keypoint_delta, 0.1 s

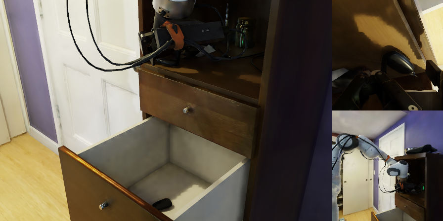R -3 269 837, -11 85 51, -95 7 -31, 59. Camera 512, 0 45 90, 100 0 0

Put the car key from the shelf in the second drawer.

R505503504507494509499499506
